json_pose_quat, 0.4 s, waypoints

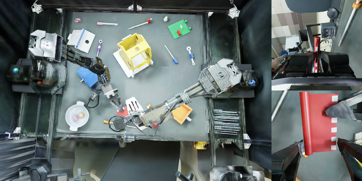R -181 -2 117, 22 25 -94, 85 42 31, 55. L -183 55 108, -88 -42 -21, 24 -1 -97, 4. Camera -267 -11 1064, 19 0 -98, 2 -100 1
{"right": {"position": [-0.181, -0.002, 0.117], "rotation": [0.029, 0.512, 0.842, 0.169], "gripper": 0.055}, "left": {"position": [-0.183, 0.055, 0.108], "rotation": [0.306, -0.451, -0.634, 0.549], "gripper": 0.004}}

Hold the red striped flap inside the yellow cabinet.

{"right": {"position": [-0.181, -0.001, 0.119], "rotation": [0.029, 0.511, 0.842, 0.170], "gripper": 0.063}, "left": {"position": [-0.182, 0.055, 0.105], "rotation": [0.304, -0.451, -0.637, 0.546], "gripper": 0.000}}
